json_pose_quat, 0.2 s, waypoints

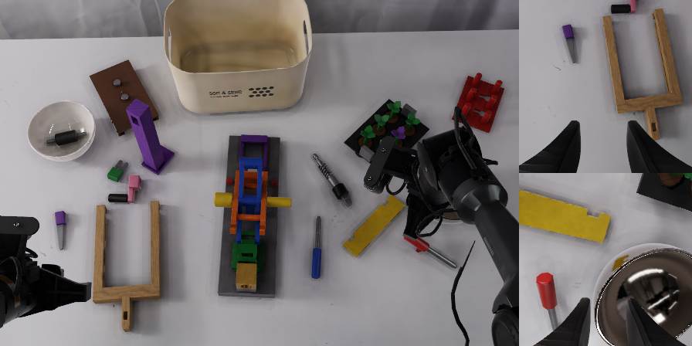R 386 -276 100, 18 -15 -97, 84 -49 24, 25. L 251 270 185, 46 -5 -89, -9 -100 0, 32. Camera -3 -4 968, 45 -1 -89, -3 -100 0
{"right": {"position": [0.386, -0.276, 0.100], "rotation": [0.113, 0.863, 0.492, 0.042], "gripper": 0.025}, "left": {"position": [0.251, 0.270, 0.185], "rotation": [0.013, 0.970, -0.045, 0.237], "gripper": 0.032}}

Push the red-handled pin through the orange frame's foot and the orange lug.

{"right": {"position": [0.367, -0.268, 0.090], "rotation": [0.076, 0.862, 0.500, -0.003]}, "left": {"position": [0.253, 0.271, 0.185], "rotation": [0.012, 0.969, -0.048, 0.243]}}
